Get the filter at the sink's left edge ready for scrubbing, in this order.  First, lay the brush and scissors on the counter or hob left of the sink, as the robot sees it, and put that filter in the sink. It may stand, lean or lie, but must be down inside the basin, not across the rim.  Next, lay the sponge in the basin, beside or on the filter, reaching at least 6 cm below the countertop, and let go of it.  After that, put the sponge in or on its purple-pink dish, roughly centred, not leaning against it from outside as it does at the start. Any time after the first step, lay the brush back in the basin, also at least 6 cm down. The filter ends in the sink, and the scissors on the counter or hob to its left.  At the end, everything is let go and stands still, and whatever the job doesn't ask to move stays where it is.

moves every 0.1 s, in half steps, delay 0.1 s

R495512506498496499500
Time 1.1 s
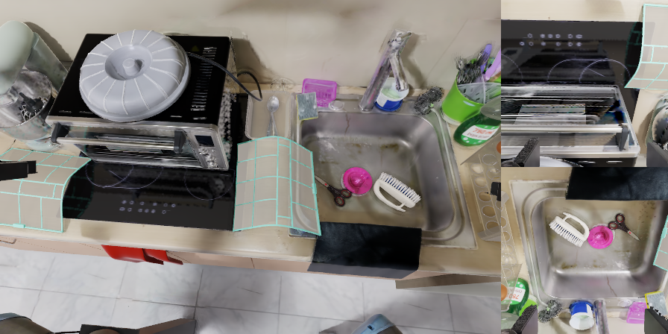C564 R606617292503587549400498509088 L383618311502588548400498509087

R491524513498494499500
R478558530493484496493
R469580543488478495493
R455610557484468494487
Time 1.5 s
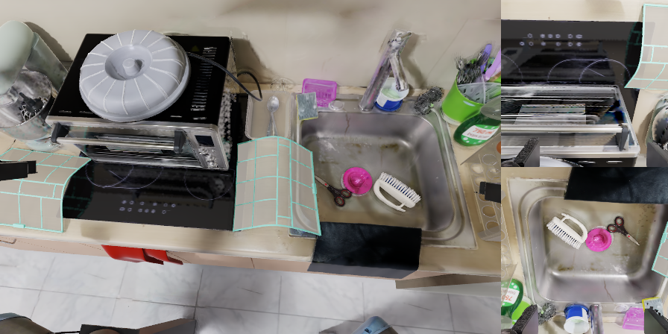C564 R603623296501588547400500503084 L383618311502588548400498509087

R453620564481464493493
R447632568481462493487
R447630568481462491493
R447630568481462493487
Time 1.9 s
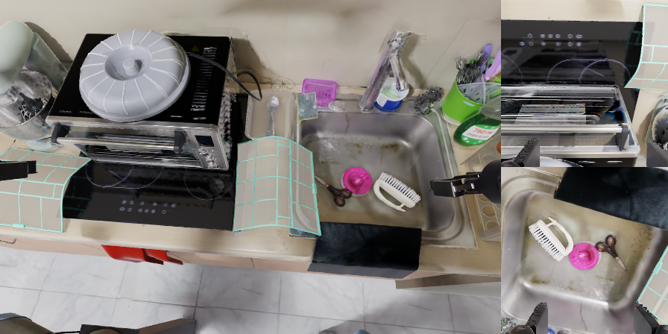C564 R595645307496593536402503480070 L383618311502588548400498509087

R447630568481462491493
R447632568481462493487
R447632568483462493493
R451630567483462493487
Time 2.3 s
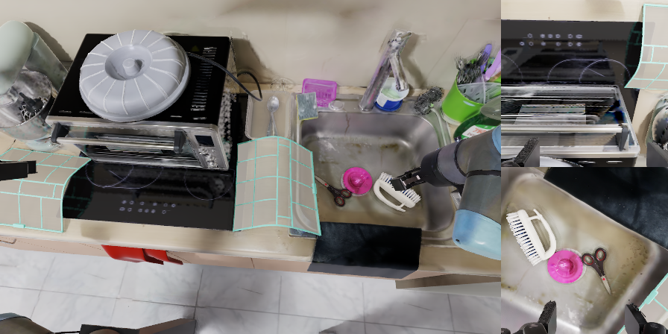C564 R585668319493597524410504458057 L383618311502588548400498509087

R451630567483464493494
R454632564483468493490
R456636561486472494495
R458638556488476495492
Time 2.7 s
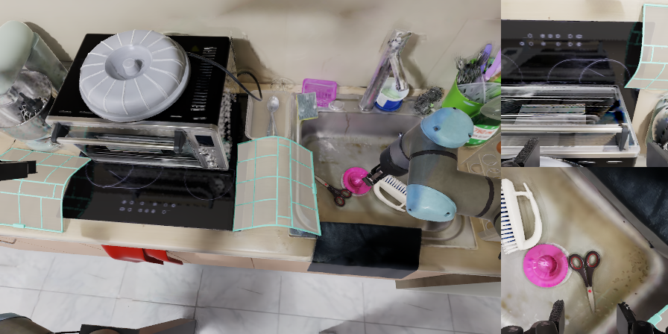C564 R577692331494599512421502439045 L383618311502588548400498509087

R460640554490478495500
R464644548493484496495
R468644545494486495500
R470648540496492499500
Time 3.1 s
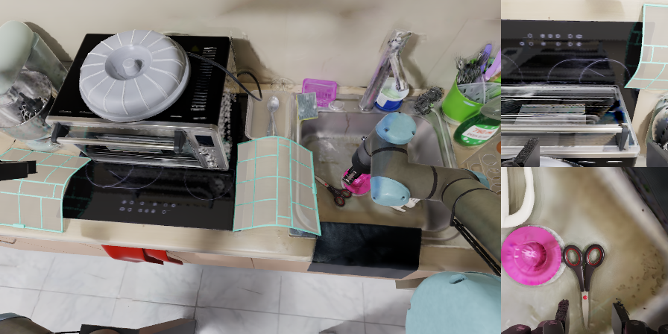C564 R570718340495600505429501429038 L383618311502588548400498509087

R472648540498494499500
R481638527
R487626519
R496588507
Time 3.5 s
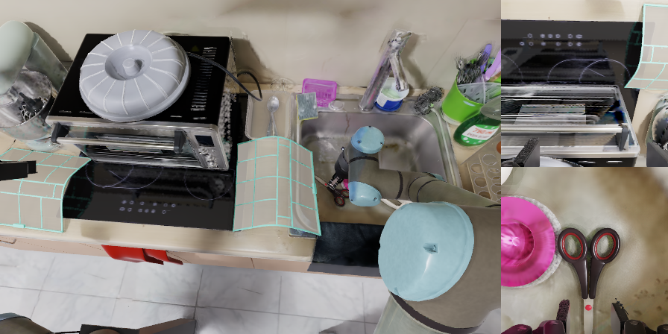C564 R565743346496600504432500427038 L383618311502588548400498509087

R499560504
R500524500
R500512500
hold
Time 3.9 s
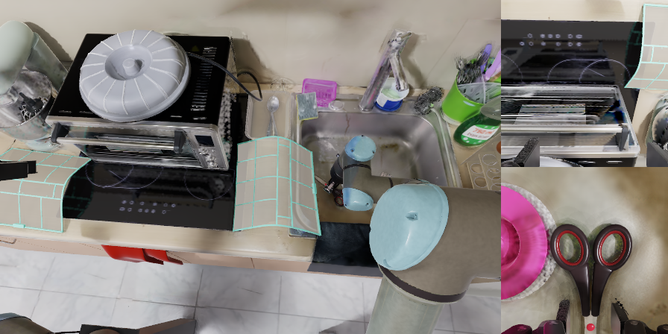C564 R565753347496600504432500427038 L383618311502588548400498509087

hold
R499488502
R499474504
R494438508
R491410511
R487390512
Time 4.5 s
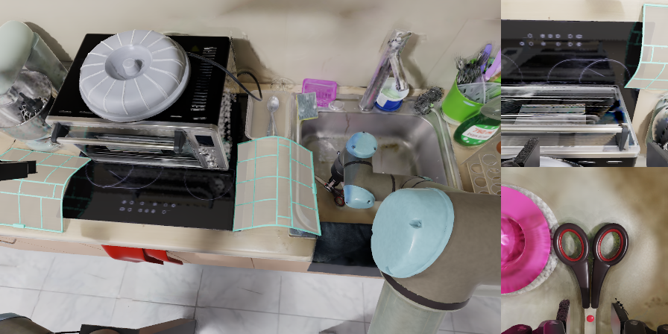C564 R565747347496600503432500427038 L383618311502588548400498509087

R489390512
R492418509
R494442508
R497476505
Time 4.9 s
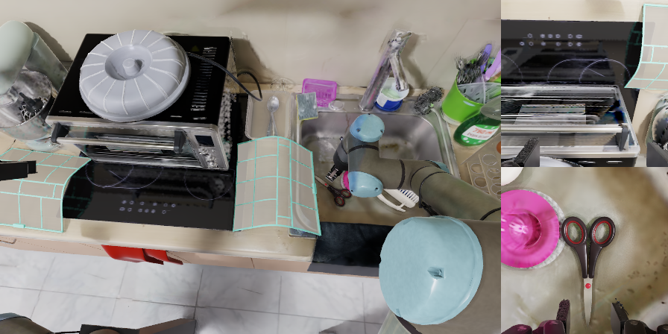C564 R563731349496600503432500427038 L383618311502588548400498509087

R499486504
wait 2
R502510499
R504524499
R507560494
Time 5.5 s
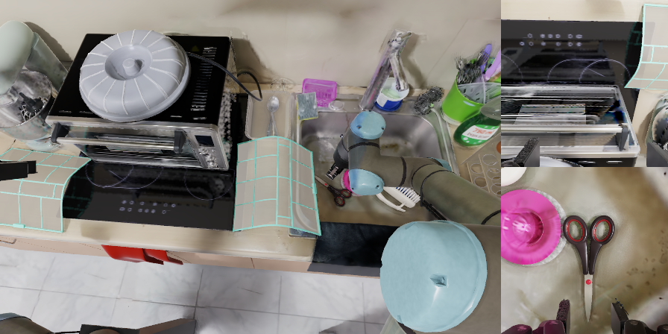C564 R562729349496600504432500427038 L383618311502588548400498509087

R510584491498504501500
R511602488
R512600490
R508578491
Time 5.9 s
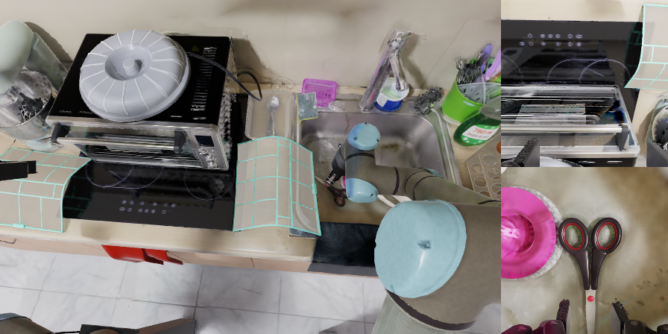C564 R564743348496600503431500428038 L383618311502588548400498509087

R507554494
R503524497
R501512498
hold
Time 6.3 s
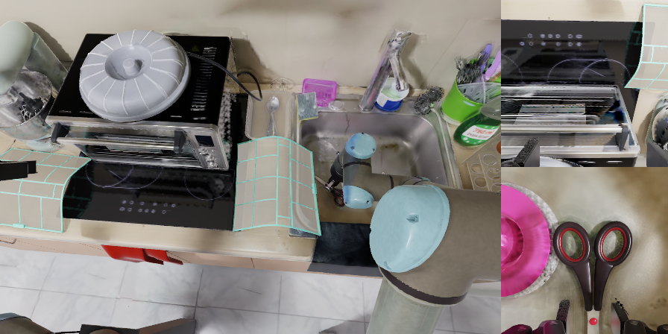C564 R565752348496600503431500428038 L383618311502588548400498509087

hold
R500488500
R499476504
R497438509
R491410513
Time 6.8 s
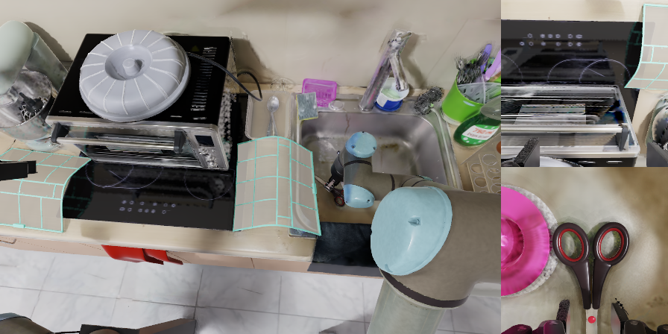C564 R565750347496600503430499428038 L383618311502588548400498509087

R488390514
R488390514
R491416511
R494442508
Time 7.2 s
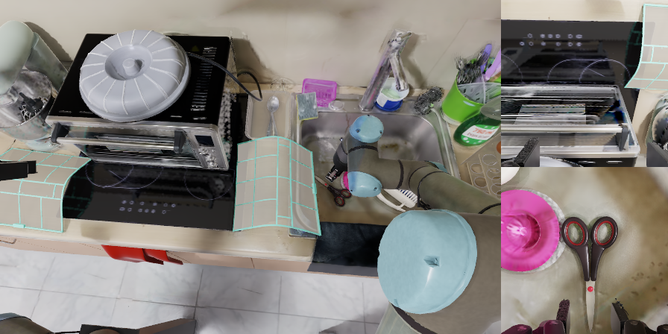C564 R563732350496600503430499428038 L383618311502588548400498509087

R495476504
R497486503
R498496501
R501496502
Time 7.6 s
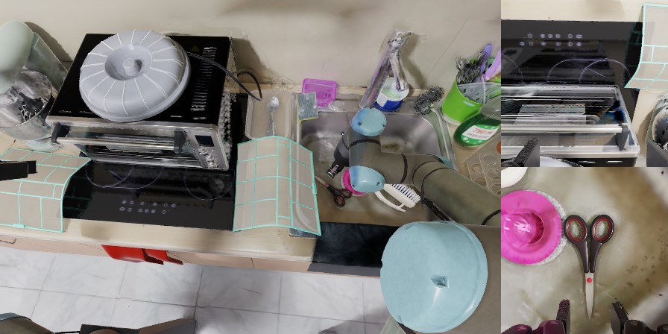C564 R563727350496600503430499428038 L383618311502588548400498509087

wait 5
R502514499
R503528497
R508564491
R511590486
R510608484
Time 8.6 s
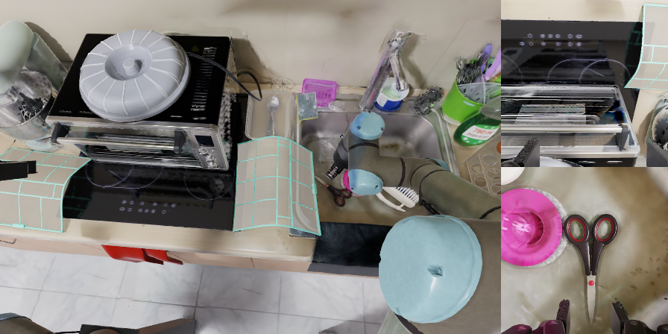C564 R563733350496600504431500428038 L383618311502588548400498509087

R510608484
R507584488
R506560492
R503526495
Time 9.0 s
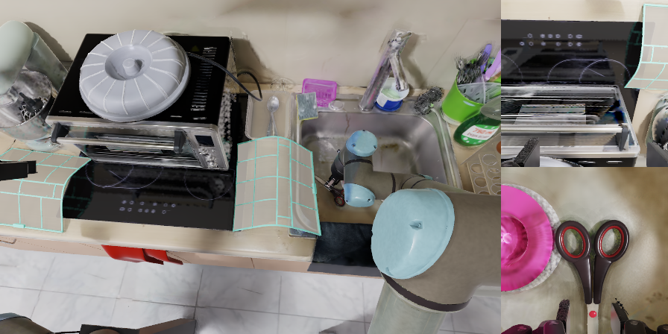C564 R565750348496600504431500428038 L383618311502588548400498509087

R503514495
R501504498
hold
hold
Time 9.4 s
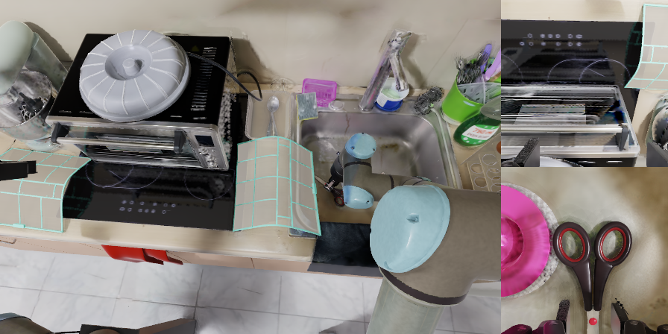C564 R565752347496600503431500428038 L383618311502588548400498509087

R499516498
R498528499500498500500
R495534497
R496530499
R496518499500498500463
